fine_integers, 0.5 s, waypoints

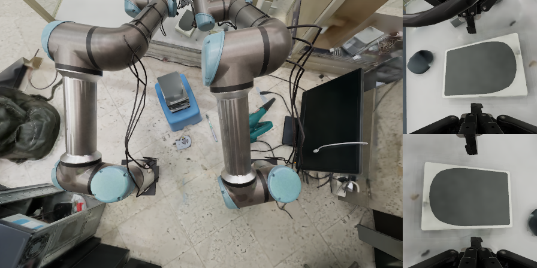R 838 1 49, 30 2 -96, 85 -47 26, 0. L 905 133 50, 20 -48 -85, -80 43 -43, 1. Camera 78 -10 838, 16 0 -99, 0 -100 0
83816,140,4867,25431,15402,3968,3,90462,13336,5022,14254,-26057,8288,74

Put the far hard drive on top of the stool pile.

84143,850,2295,25280,15587,4056,37,90092,12773,2336,14138,-26119,8262,0
